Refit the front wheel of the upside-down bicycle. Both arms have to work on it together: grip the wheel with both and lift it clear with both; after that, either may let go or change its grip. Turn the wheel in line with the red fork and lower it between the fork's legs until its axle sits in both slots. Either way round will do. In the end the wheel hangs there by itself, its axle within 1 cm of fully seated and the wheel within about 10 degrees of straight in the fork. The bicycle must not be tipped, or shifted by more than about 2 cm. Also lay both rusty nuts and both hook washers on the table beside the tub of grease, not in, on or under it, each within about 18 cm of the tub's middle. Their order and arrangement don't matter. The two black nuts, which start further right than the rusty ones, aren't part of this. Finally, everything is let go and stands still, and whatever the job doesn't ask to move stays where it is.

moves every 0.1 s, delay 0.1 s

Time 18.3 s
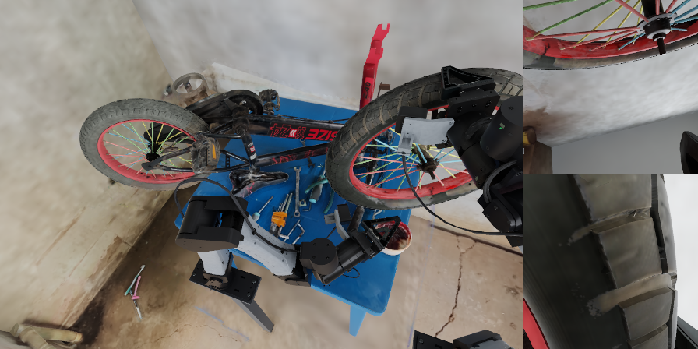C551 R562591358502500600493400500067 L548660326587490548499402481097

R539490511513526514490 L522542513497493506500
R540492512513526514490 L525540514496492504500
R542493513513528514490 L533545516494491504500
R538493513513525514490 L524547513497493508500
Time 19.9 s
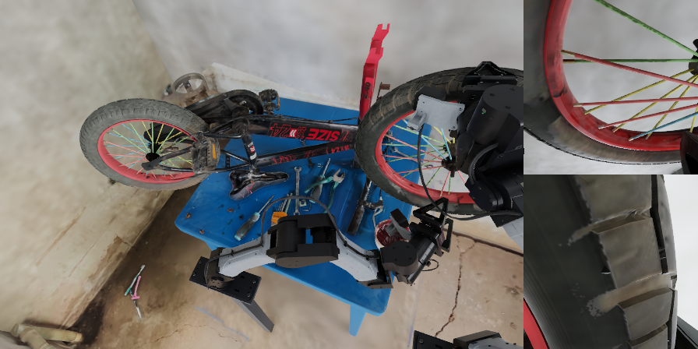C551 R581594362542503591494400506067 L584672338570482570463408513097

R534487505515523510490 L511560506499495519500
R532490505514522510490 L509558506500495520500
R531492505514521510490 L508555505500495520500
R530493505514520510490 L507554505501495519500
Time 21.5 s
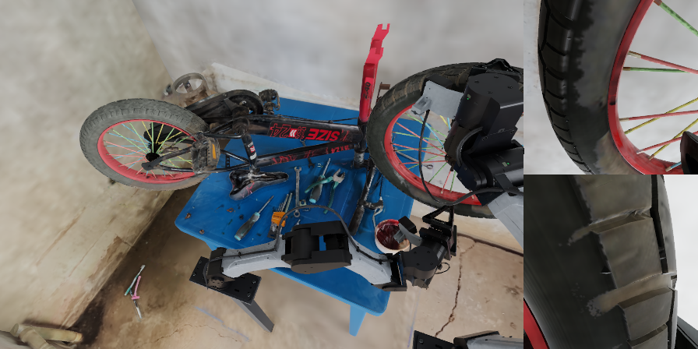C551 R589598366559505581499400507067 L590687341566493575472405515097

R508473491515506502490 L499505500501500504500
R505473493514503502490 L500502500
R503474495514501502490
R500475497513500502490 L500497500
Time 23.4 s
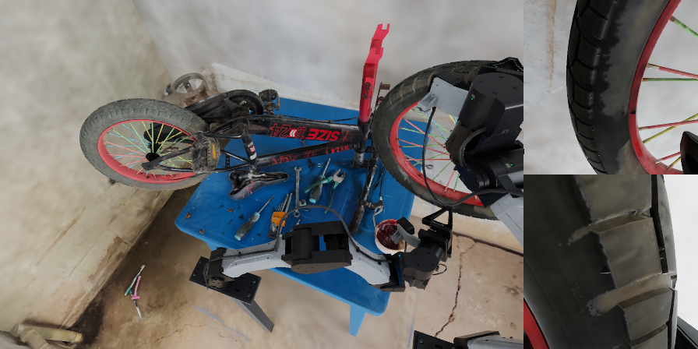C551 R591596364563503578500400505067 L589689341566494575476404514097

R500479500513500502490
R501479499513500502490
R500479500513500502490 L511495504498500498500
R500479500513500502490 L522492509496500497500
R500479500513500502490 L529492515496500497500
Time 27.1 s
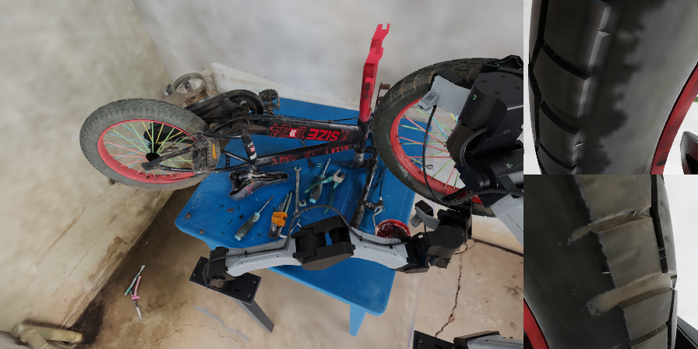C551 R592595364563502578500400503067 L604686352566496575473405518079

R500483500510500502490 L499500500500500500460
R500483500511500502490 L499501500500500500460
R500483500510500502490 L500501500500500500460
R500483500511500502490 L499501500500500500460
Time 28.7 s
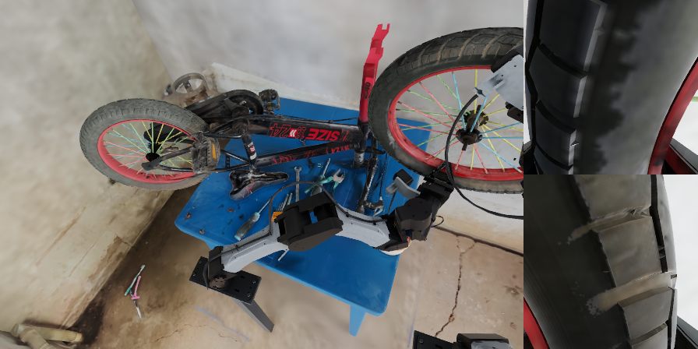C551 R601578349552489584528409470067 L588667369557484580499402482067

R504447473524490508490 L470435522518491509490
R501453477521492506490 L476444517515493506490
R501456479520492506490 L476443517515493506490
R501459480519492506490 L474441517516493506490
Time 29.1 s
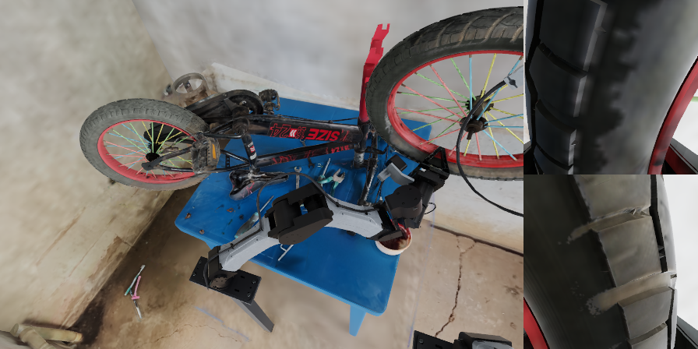C551 R603572345549484586537415463067 L582657373554480582508404472067

R503459481519491508490 L470436520517492508490
R500462482518492506490 L474441517515494506490
R499462482518492506490 L474437517516493505490
R499465485517492506490 L472436518517493505490
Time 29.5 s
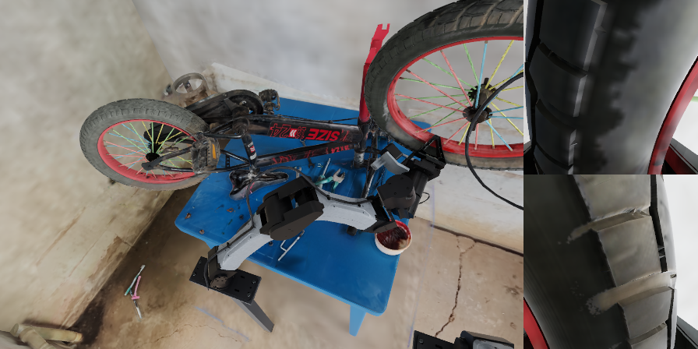C551 R606568342547480586544421458067 L578649377552477582516408464067

R500465486518491508490 L468431520518492506490
R498468488516492506490 L471437518516493505490
R498467489517491506490 L470433518517493505490
R498468490517491507490 L469432519517492505490
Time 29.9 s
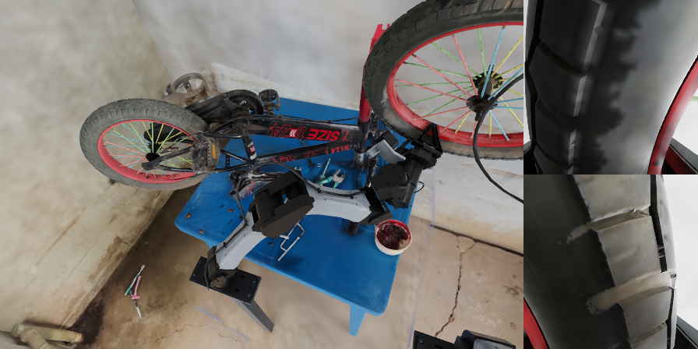C551 R607563340545475586550427453067 L574639380551473582522412457067

R499468492518490508490 L466428520518491506490
R497471493516492506490 L471436517516493504490
R496475496513492505490 L474446514514493503490
R497476498513492505490 L473445514514493503490
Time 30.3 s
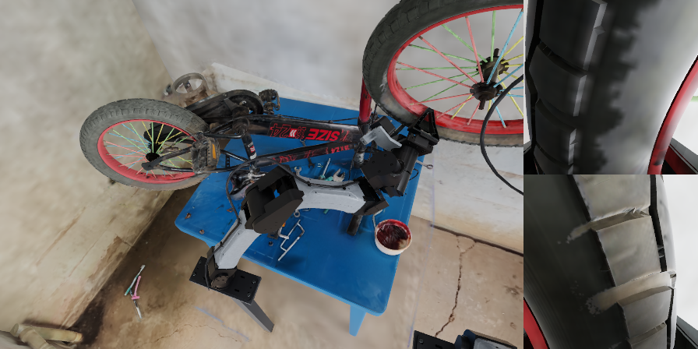C551 R608559338543470585555434448067 L570630383549468581527418451067

R499475499515491506490 L470439516515492505490
R500472499517490508490 L465429519518491506490
R498474500516490507490 L468434517516492505490
R497476500514491505490 L472443513514493503490
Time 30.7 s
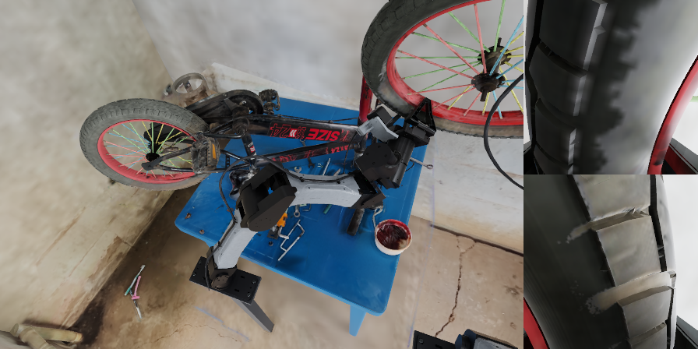C551 R609556338542466584559440446067 L566622386548465580533422446067

R497475499514491505490 L472441512514493503490
R498474501515491506490 L469434514516492504490
R497474500515491505490 L471436513515492503490
R496471499517490506490 L467428514517492504490
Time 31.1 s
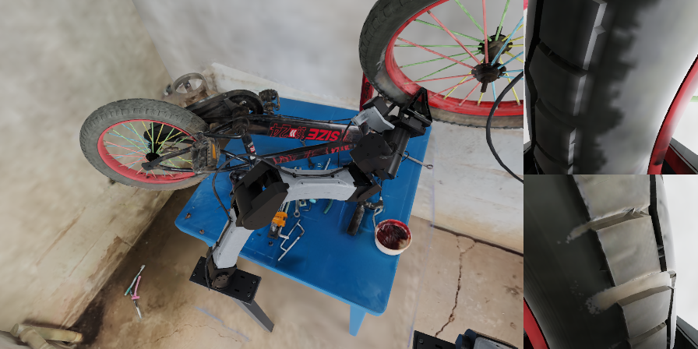C551 R610554339541463584562444445067 L563616389547462580536426444067

R496474498515491505490 L470436509516493503490
R496473500516491506490 L467430510517492504490
R495471501517490506490 L465425512518491504490
R496474501516491506490 L468431510516492504490
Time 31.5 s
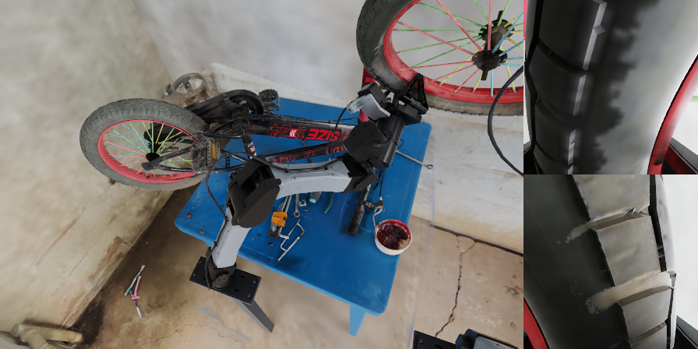C551 R610551339540459582565450443067 L561609392546458578540431440067

R495473501517490506490 L465427509517491504490
R495476500514491505490 L468437506515492503490
R494475502515491506490 L466431507516492504490
R494473504517490507490 L462426509517491505490
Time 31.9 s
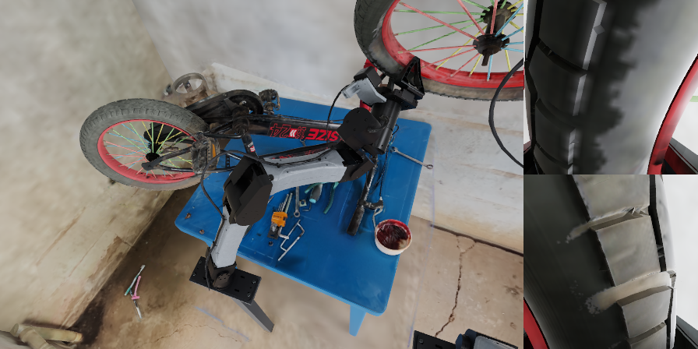C551 R610548340539455580568456442067 L558600395545455577543436437067

R494476503515491506490 L464432507516492504490
R493475504516490506490 L461428507517491504490
R492478501514491505490 L466437502515492503490
R491476504515491505490 L463431504516492504490
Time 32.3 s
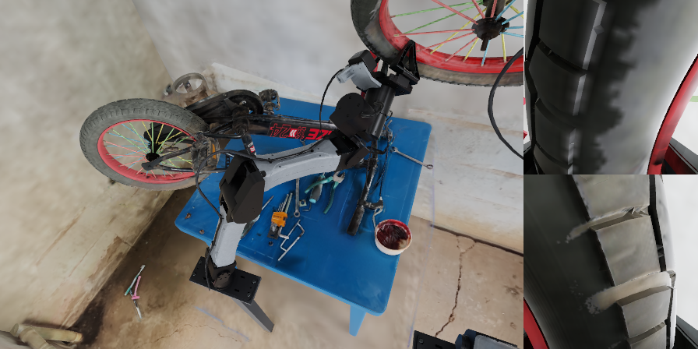C551 R610545342538451578571462441067 L555592399545451575547442434067

R490475508516490506490 L459426507517491504490
R491478507515490506490 L461433504516491504490
R491477508516490506490 L459430504517490505490
R492481504513491505490 L463440499514492503490
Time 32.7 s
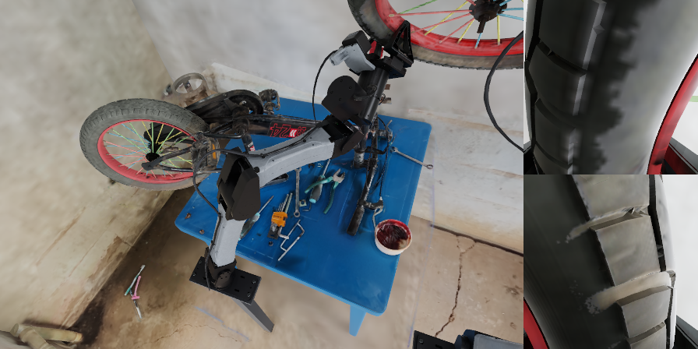C551 R609542345538447576574468441067 L551583403544447573551448431067

R489480509514490506490 L460436502515491504490
R487479514514490507490 L456432505515491505490
R489481512513491506490 L459438503514491504490
R488482514514490507490 L457436503515491505490
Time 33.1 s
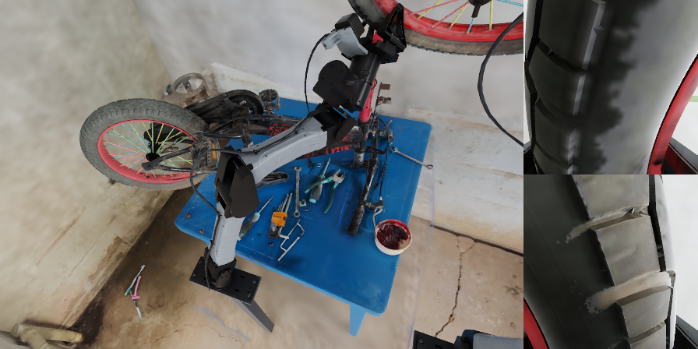C551 R607538349538444574576474441067 L546574408544445571554454430067

R491486508512491505490 L464447498513492504490
R488488517511491507490 L459447504512492505490
R485490526510490508490 L454447509511491507490
R482491535510490510490 L449445515511490508490
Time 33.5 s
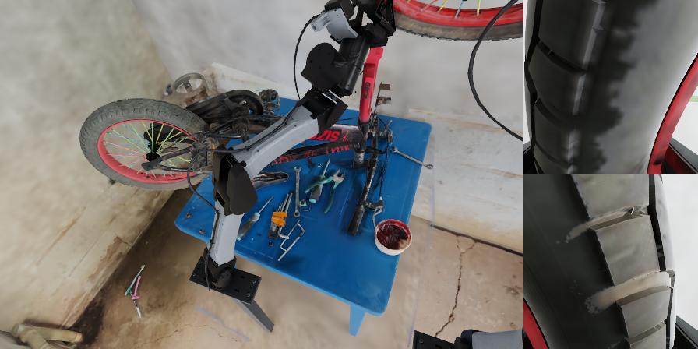C551 R605537354538442572579480442067 L541568412545444570558459430067

R486493526509491508490 L457452508510491507490
R488501527507491509490 L459462507508492508490
R489507530504491510490 L462472507505492508490
R486510538502490511490 L457474511503491510490
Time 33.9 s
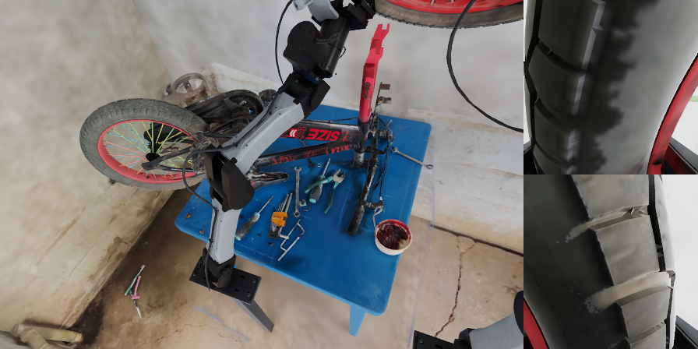C551 R602538363540444573582486445067 L534563420546446570563464431067

R488507530503491510490 L461473505504492508490
R489512528502490511490 L461475501503491509490
R489513525501490512490 L462477497503491510490
R487515528500490512490 L459477497502491511490
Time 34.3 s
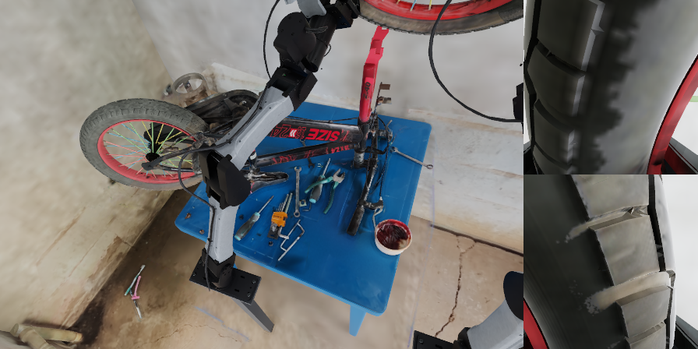C551 R602546374543452577584491447067 L529567428549456575568466435067

R486509522503490510490 L460473493505491508490
R487514524502490511490 L462477494504491509490
R489518525501490512490 L464481494504491509490
R489523529499489513490 L463483495503491511490
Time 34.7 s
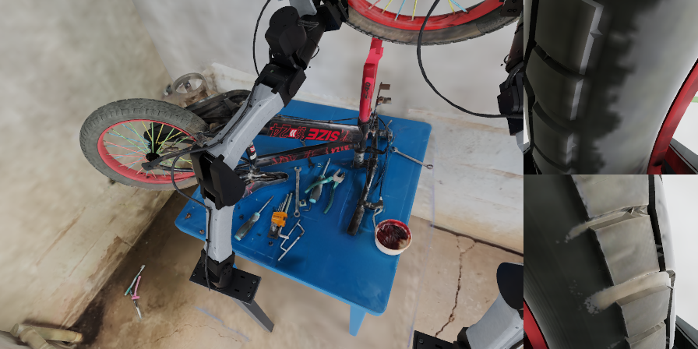C551 R600553381544461581587495450067 L525572432551466579573468440067

R489516523501490511490 L466478492505491508490
R490518523501490512490 L467478492505491509490
R490519522501490512490 L468478491505491509490
R489522524501489513490 L466478491505491510490
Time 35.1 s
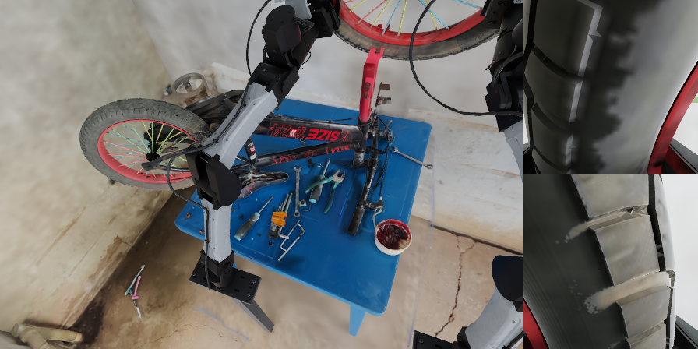C551 R600563389545473585588499453067 L522579435551479583578470445067

R488514519503490511490 L467473490508492508490
R488518521503490512490 L468474491508492509490
R489522522503490513490 L470476492507492509490
R489527525502490514490 L471478493507492511490
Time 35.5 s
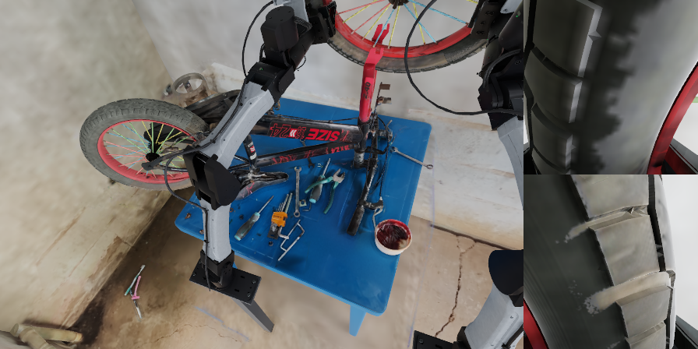C551 R600572394545483588589502455067 L519585438551490586581472449067

R489520521504491512490 L472473492509492509490
R490523522504491513490 L473475494509492509490
R491526522504491513490 L476476495508493510490
R492527523504492514490 L478478496508494510490
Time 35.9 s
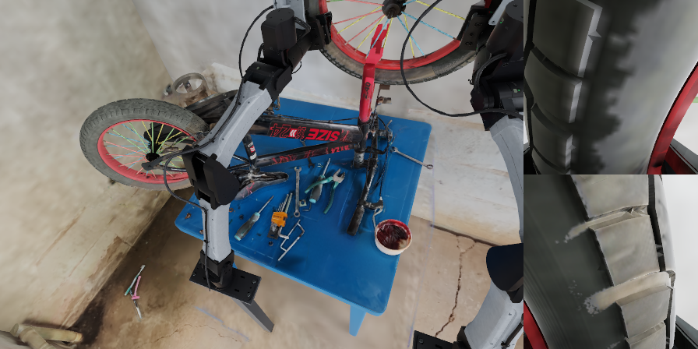C551 R600583399544492589590507456067 L517592440549500587585476452067

R492521521505492512490 L480474496509494509490
R494518519506493511490 L483473497510495507490
R495515516507495510490 L487471498511496506490
R496511514507496509490 L490470499512497505490
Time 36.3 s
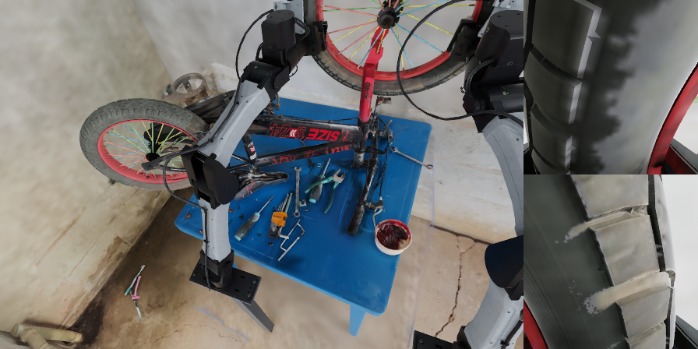C551 R599593403542501591590512458067 L515597441546509588588480456067

R496508513508496508490 L491469499513498504490
R497505513508496507490 L491467498514498503490
R496502512509496507490 L492465498514498503490
R495500512509496506490 L493464498514498503490
